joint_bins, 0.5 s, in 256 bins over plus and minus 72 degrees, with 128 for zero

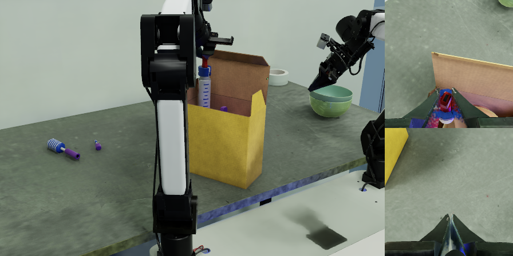R joints -17 55 55 -63 -34 -50, 232 -275 200, 49 42 -77, 65 -76 1, 0. L joints -38 86 95 -51 10 12, 321 28 312, 46 -57 -68, -79 -62 -1, 11. Camera -640 667 592, 78 -49 -38, -53 -85 0

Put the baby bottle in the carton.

128 128 128 128 128 128 0 113 126 95 161 93 99 0
